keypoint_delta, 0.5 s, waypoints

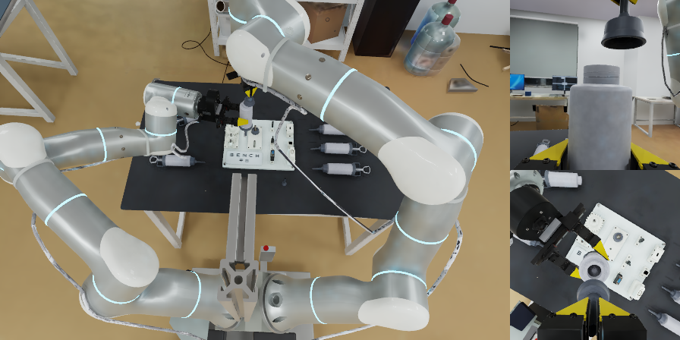R 0 651 645, 0 100 0, 88 0 47, 6. L -11 789 665, 98 1 -21, -21 0 -98, 43. Camera 1034, 2 87 49, 100 -3 0

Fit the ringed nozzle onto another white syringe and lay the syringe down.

R492524518505501503495501498 L501500500502500514496500485
